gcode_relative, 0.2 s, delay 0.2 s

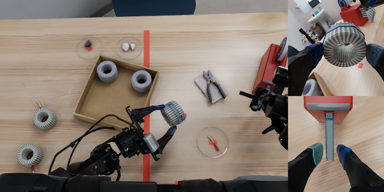R 321 -339 78, 46 -19 -87, -37 -93 1, 20. L 247 -51 134, 57 -83 0, -69 -47 -55, 62. Camera -1 -11 865, 39 3 -92, 2 -100 -3

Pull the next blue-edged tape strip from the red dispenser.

T1 G91 G1 X0.8 Y0.0 Z0.7 A0.0 B0.0 C0.0 S3.2
T2 G91 G1 X0.0 Y0.0 Z0.0 A0.0 B0.0 C0.0 S46.1
